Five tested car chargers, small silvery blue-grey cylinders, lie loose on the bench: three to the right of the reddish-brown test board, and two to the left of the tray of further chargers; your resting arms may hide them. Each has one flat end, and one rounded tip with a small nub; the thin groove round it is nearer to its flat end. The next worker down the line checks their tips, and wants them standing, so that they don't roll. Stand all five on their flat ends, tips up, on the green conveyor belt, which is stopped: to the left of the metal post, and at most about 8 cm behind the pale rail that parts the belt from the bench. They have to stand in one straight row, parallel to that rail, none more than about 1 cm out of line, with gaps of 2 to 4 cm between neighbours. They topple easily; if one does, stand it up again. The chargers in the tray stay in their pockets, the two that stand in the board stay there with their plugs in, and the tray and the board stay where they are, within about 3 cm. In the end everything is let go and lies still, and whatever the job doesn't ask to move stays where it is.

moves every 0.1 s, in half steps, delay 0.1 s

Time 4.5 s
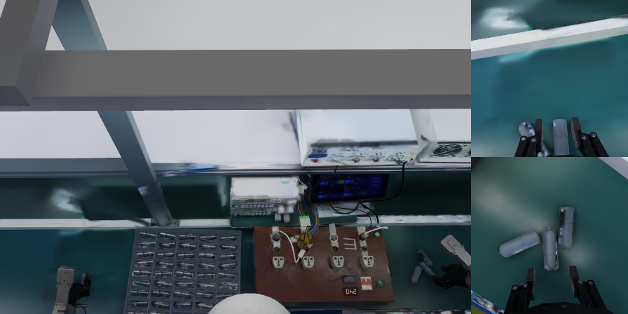C563 R664826319481593531579496561041e634731238 L382824314493563577599514498035e433768201

hold
R498512501 L500512504
R499526503 L500526509
R500538504 L501538513
R499542510 L502544515
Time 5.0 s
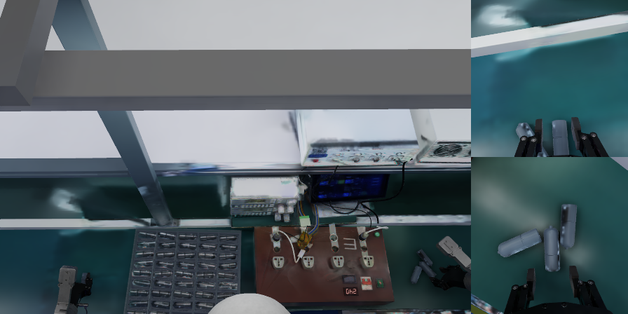C563 R664830318481594530579496562041e633733239 L382827316493563577599515498035e433769202

R497534511 L500534504
R495526512 L499524494
R497518506 L498514488
R496514505 L500510488
R499506503501500502468 L500504491499500498474
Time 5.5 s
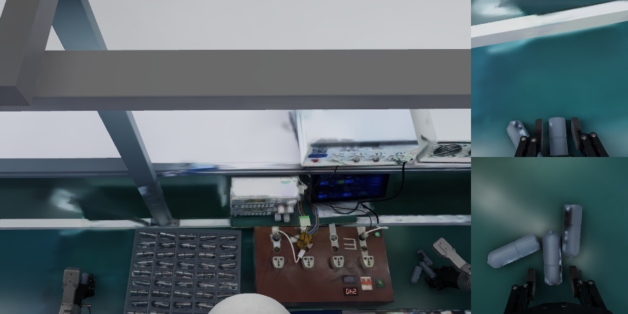C563 R663837319481593530579496561041e631740242 L382834316493563577599514498035e433771204

R499502503501500502468 L499502494499500498474
R500500500500502500480 L498500497500500500484
R498500501500500500489 L498500497500500500489
R500492500500500500489 L499490498500500500489
R500482500500500500489 L499482498500500500489
